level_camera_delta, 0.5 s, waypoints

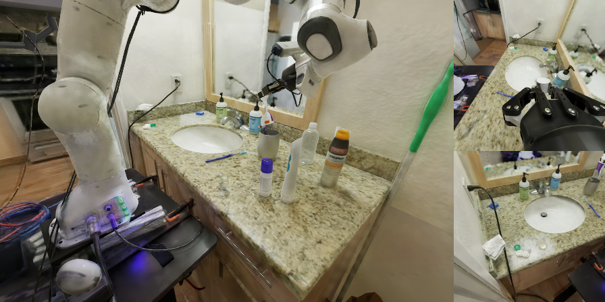R 138 128 740, -56 51 65, 72 -7 69, 22. Camera 383, 1 45 89, 100 -1 0

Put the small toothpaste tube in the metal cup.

R514508500504504503478
